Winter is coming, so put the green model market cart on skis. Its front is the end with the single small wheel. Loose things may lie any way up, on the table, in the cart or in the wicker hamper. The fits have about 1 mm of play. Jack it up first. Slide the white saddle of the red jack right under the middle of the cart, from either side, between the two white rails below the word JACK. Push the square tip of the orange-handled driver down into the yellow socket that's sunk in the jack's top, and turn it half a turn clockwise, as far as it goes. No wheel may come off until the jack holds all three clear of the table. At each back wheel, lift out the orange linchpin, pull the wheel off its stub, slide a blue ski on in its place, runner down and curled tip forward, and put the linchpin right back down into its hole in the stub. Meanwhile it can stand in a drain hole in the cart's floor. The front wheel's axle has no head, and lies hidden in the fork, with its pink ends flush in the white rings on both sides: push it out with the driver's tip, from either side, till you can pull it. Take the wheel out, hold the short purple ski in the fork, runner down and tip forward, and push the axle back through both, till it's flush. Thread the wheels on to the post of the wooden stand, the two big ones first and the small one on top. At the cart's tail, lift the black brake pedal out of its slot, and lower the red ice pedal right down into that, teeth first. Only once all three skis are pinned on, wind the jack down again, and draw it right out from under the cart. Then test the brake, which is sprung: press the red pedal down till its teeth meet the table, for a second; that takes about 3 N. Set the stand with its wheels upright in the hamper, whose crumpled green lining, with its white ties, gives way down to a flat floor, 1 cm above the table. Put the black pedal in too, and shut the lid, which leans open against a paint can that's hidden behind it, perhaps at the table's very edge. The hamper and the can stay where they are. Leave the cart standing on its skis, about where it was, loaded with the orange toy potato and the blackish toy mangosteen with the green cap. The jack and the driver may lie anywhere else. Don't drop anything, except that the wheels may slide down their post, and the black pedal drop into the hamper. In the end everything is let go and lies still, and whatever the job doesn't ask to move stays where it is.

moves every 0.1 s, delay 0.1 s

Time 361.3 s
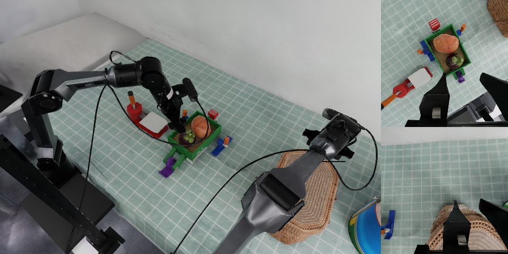C552 R606671363526590534579500439050 L490658380525596508532500405075

R491460485505500496518
R481458474504500497518
R473458466502500498521
R471460463501500499513
R475470469501500499506
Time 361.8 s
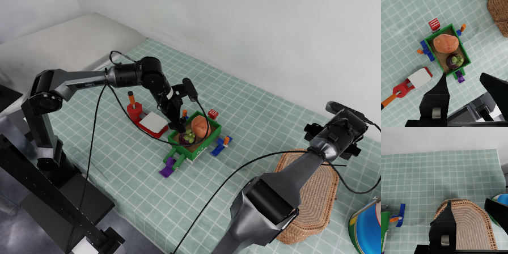C552 R599655355530587539579500439077 L490658380525596508532500405075

R478481473
R487492484
R494497491
R498499496
R499500497
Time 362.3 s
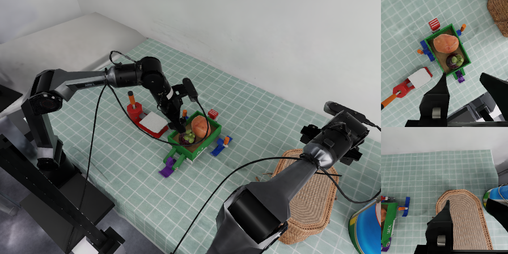C552 R593648348530587539579500439080 L490658380525596508532500405075

R499500497
R499500497
R499500497
R500499498
hold
hold
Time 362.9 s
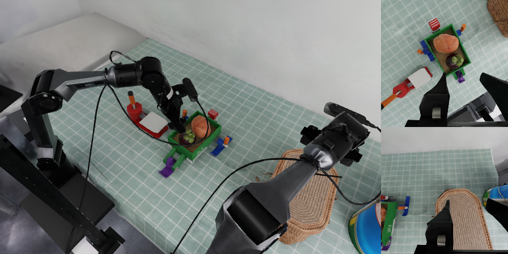C552 R593648348530587539579500439080 L490658380525596508532500405075

hold
hold
hold
hold
hold
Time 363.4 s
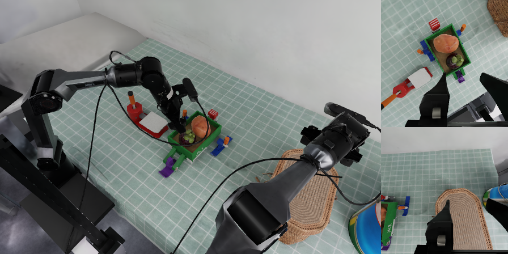C552 R593648347530587539579500439080 L490658380525596508532500405075

hold
hold
hold
hold
hold
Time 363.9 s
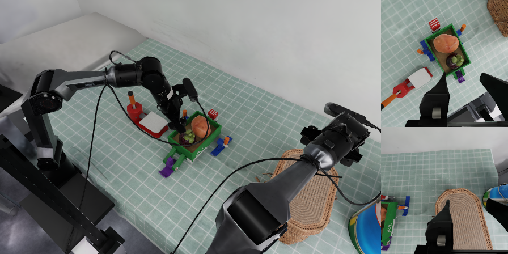C552 R593648347530587539579500439080 L490658380525596508532500405075

done
